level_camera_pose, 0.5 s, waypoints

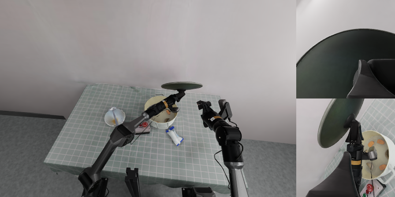R 274 545 406, -7 47 88, 40 82 -41, 71. L 238 679 625, 86 -22 46, -14 77 62, 40. Camera 928, 2 76 65, 100 -3 0
R568636351493547588540582459071 L560670406586478546486577562040

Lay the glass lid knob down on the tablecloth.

R567629359490551585520585451069 L561662401588469535488556582020
